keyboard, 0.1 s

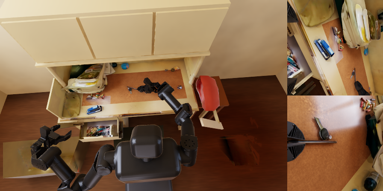R -68 1286 741, -77 59 25, 31 0 95, 6. L -568 1092 319, 34 58 74, 91 -1 -41, 94. Camera 1306, -2 89 46, 100 2 0

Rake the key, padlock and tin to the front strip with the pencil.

R> a4 s12 q3 x6
